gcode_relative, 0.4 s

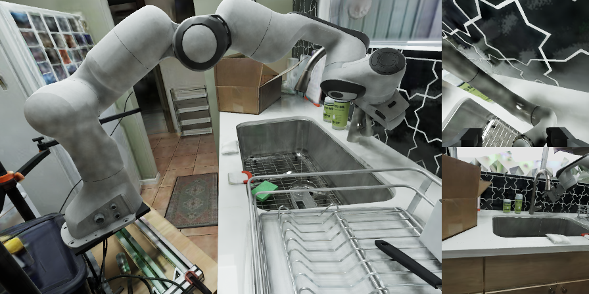R 718 -453 405, 71 23 -66, -20 -83 -51, 53. Camera -111 -625 677, 60 67 -44, 70 -71 -12

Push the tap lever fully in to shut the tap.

G91 G1 X5.3 Y7.8 Z1.0 A0.0 B0.0 C0.0 S53.0
